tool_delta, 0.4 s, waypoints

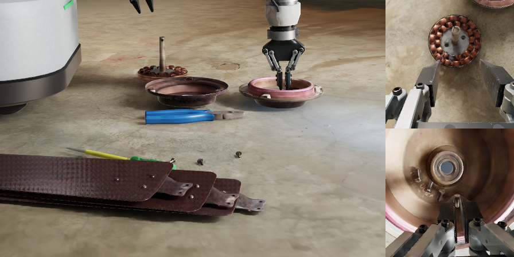R 206 331 1341, 7 100 4, 98 -6 -19, 7. L -124 167 1606, 32 90 -28, -65 0 -76, 45. Camera 363, 0 29 96, 100 0 0

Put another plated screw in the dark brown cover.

R500500498500500500510 L500500500500500500501
